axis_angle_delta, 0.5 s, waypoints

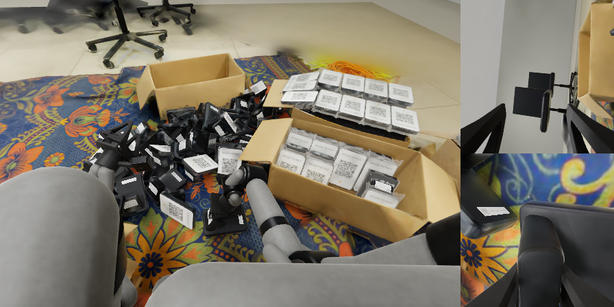R 438 104 90, 2 43 -90, 16 -89 -42, 32. L 567 341 345, 92 -33 20, 18 -6 -98, 56. Base. Camera 64 61 779, 69 0 -72, 1 -100 2

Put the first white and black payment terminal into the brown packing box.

right position: 6.6 -6.3 13.7; rotation: -0.03 -0.75 0.66 31.8; gripper: 0.0
left position: 0.0 0.0 0.0; gripper: 5.6
base: 0.0 0.0 0.0
